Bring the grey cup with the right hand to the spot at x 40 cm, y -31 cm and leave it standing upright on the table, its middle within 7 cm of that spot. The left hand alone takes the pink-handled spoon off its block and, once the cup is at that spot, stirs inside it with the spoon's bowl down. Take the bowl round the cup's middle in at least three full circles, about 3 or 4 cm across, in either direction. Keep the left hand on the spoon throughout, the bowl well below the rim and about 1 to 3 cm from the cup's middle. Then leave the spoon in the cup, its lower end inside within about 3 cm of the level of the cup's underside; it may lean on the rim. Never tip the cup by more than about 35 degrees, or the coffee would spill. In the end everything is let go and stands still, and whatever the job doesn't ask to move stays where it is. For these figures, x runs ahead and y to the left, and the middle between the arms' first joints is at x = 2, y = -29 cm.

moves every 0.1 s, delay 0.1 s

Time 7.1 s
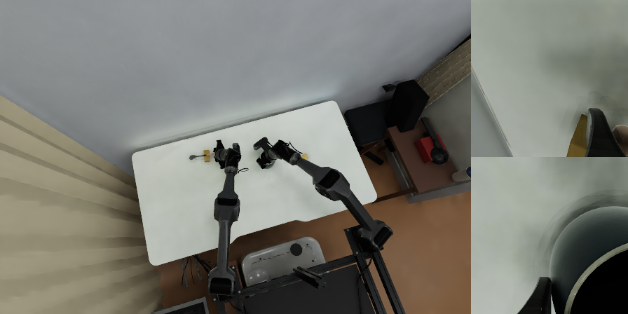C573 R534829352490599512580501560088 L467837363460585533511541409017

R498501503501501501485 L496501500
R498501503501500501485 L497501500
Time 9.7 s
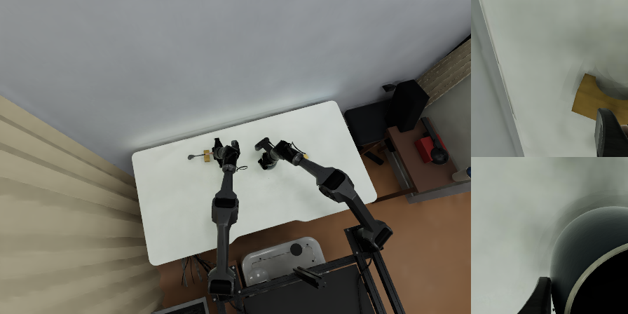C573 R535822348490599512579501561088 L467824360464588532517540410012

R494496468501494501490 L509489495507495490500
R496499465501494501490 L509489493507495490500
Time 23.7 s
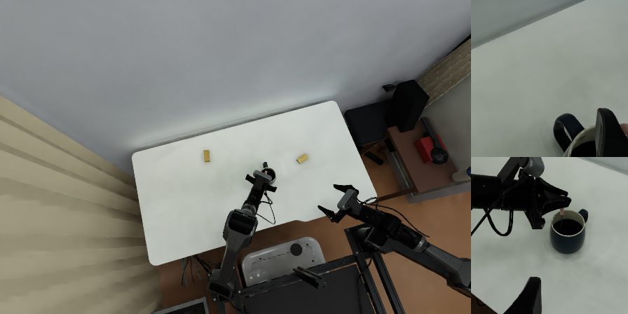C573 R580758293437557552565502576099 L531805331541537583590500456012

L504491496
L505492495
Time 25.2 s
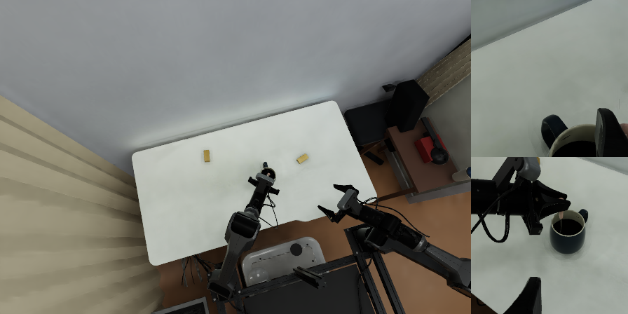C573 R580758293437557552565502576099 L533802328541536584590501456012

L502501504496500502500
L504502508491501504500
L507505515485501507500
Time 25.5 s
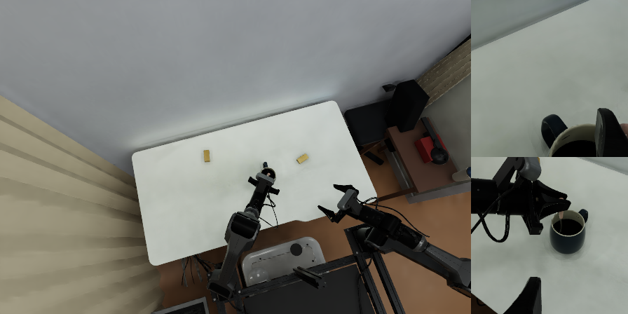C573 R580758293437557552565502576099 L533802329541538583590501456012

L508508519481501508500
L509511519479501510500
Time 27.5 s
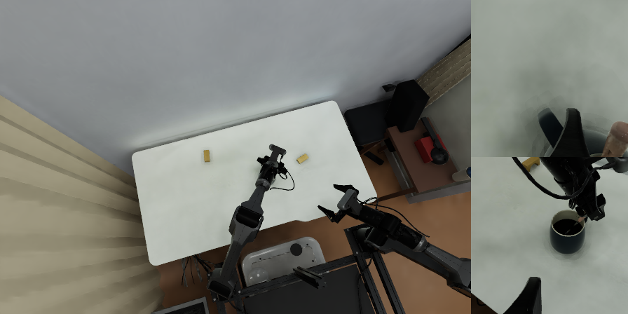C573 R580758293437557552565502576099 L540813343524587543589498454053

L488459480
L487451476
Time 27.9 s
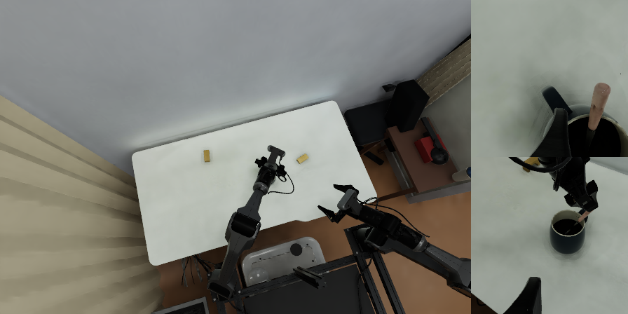C573 R580758293437557552565502576099 L536799337524587544589498454059

L486452472
L488461476
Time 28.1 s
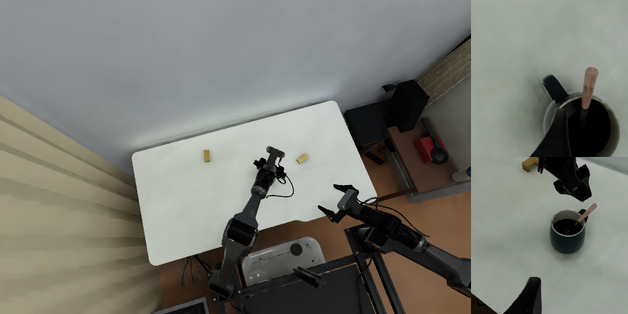C573 R580758293437557552565502576099 L535792334524586544589498454059

L491469480
L494482487
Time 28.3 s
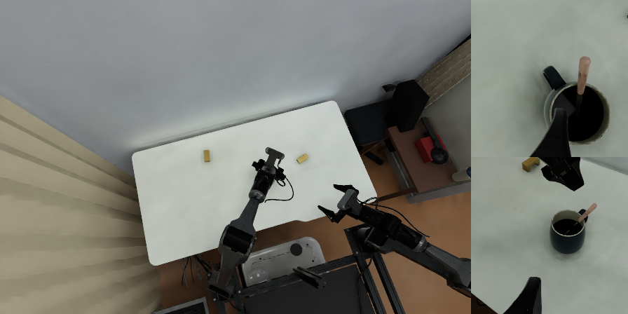C573 R580758293437557552565502576099 L533786330524586544589498454059

L497492492
L499497495
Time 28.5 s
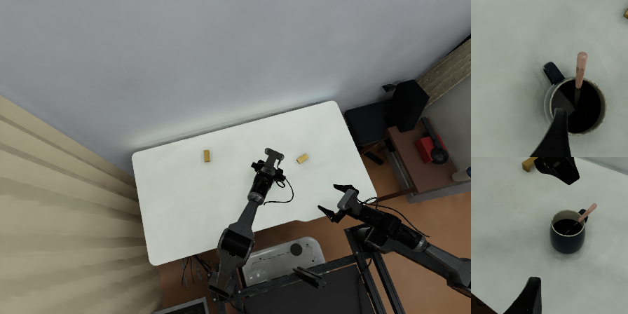C573 R580758293437557552565502576099 L532783329524586544589498454059

L499499496
L499498497
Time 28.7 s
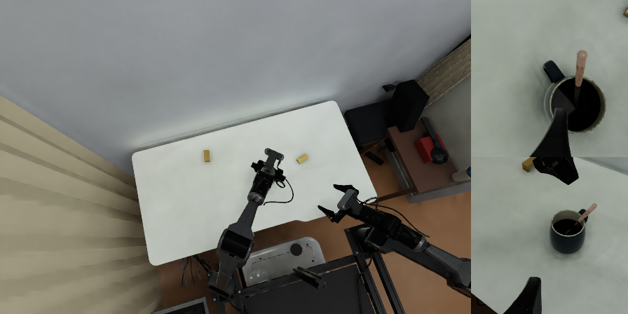C573 R580758293437557552565502576099 L532783328524586544589498454059

L500498497
L500498498
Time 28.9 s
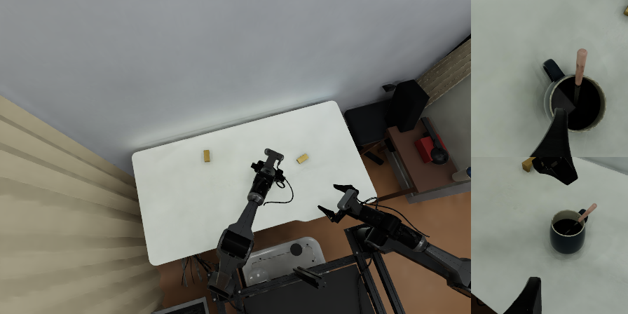C573 R580758293437557552565502576099 L532783328524587544589498454059

hold
hold
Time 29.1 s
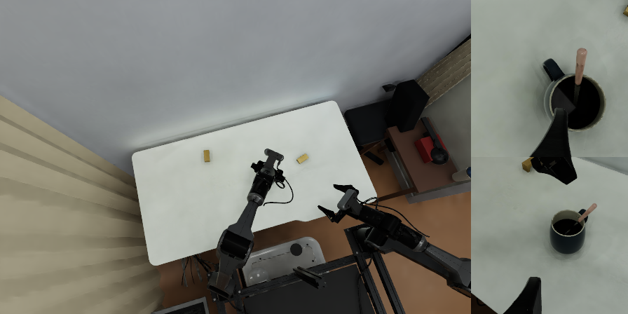C573 R580758293437557552565502576099 L532782328524587544589498454059

hold
hold
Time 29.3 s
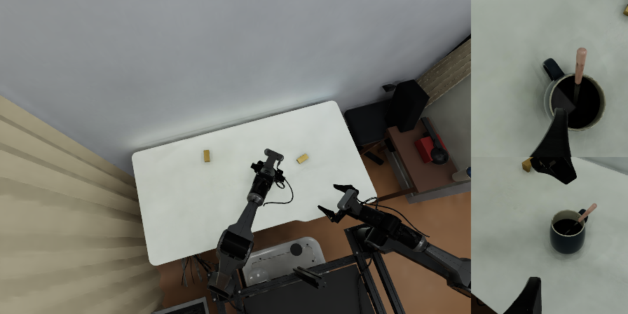C573 R580758293437557552565502576099 L532782328524587544589498454059

hold
hold
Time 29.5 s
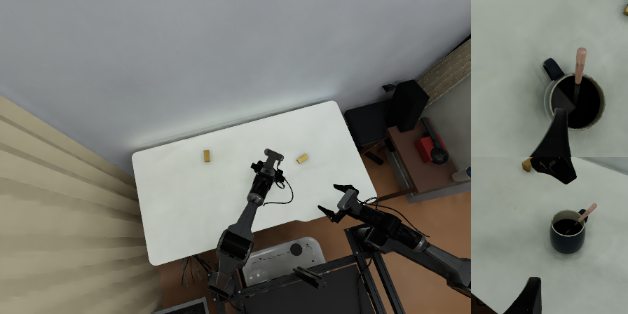C573 R580758293437557552565502576099 L532782328524587544589498454059

hold
hold
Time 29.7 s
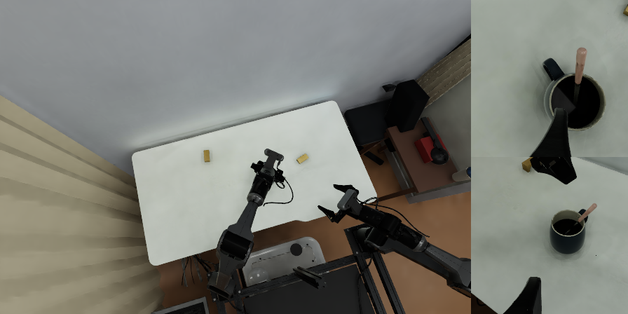C573 R580758293437557552565502576099 L532782328524587544589498454059

hold
hold
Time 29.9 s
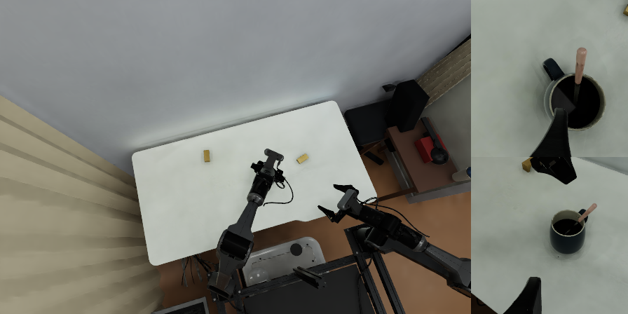C573 R580758293437557552565502576099 L532782328524587544589498454059

hold
hold
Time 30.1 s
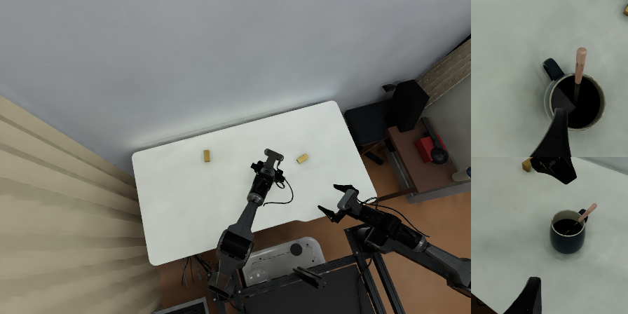C573 R580758293437557552565502576099 L532782328524587544589498454059

hold
hold
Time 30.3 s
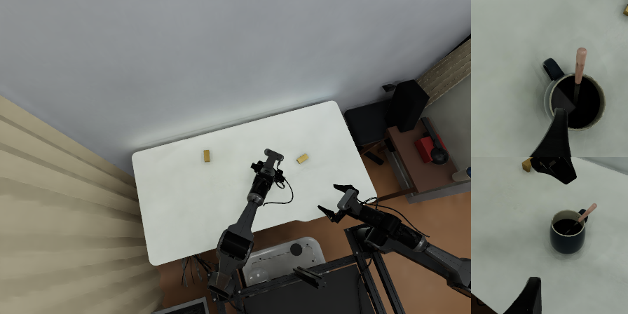C573 R580758293437557552565502576099 L532782328524587544589498454059

done
